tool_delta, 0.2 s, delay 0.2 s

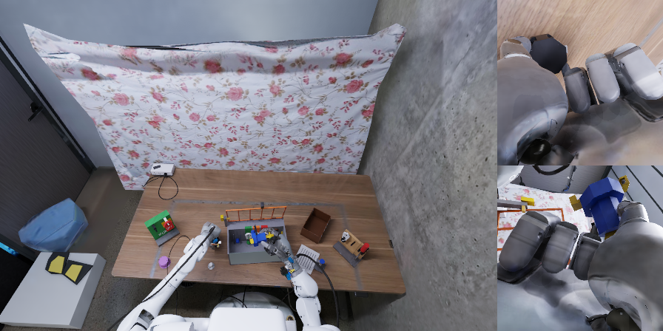R 41 1002 461, -89 -46 -3, 13 -19 -97, 33, tips -53 -139 234, -51 -183 235, -22 -137 133, -3 -139 130, 16 -145 125. L -210 1280 575, -37 93 3, 9 0 100, 50, tips -80 134 222, -81 198 222, -35 144 124, -15 144 123, 4 153 118. Camera 1332, -1 76 65, 100 2 0

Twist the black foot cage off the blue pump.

R500500500500500500467i500500500m500500500 L494500519502503500454i500500500m500500500
